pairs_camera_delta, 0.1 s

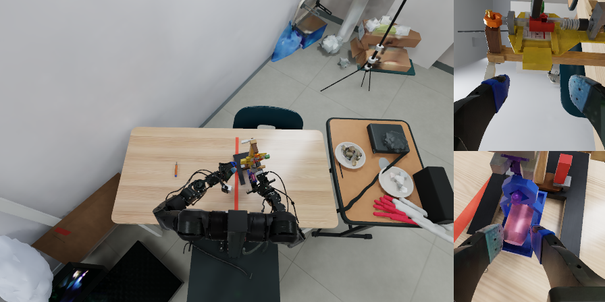R 147 149 1350, -37 -40 84, 90 -39 21, 25. L 41 74 1201, 85 -47 24, 2 49 87, 57. Camera 1328, 0 -46 -89

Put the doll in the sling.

R: position x=+0 y=+2 z=+3 rotation rx=-0.2 ry=+0.1 rz=-0.2 grip=-25 | L: position x=+0 y=+0 z=+0 rotation rx=+0.0 ry=-0.1 rz=-0.1 grip=+1
